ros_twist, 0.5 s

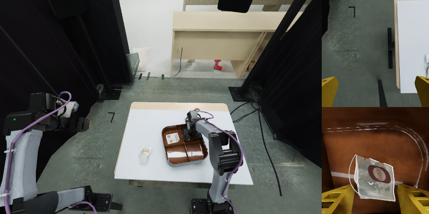R 388 -237 21, 18 3 -98, 17 -99 0, 49. L 278 352 326, 49 -2 -87, -1 -100 1, 93. Camera -46 -70 870, 63 4 -78, 4 -100 -2

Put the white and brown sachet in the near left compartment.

right_twist: {linear: {x: 0.001, y: 0.005, z: 0.102}, angular: {x: 0.00, y: 0.00, z: 0.00}}
right_gripper: {position: 0.048}
left_twist: {linear: {x: 0.000, y: 0.000, z: 0.000}, angular: {x: 0.00, y: 0.00, z: 0.00}}
left_gripper: {position: 0.093}
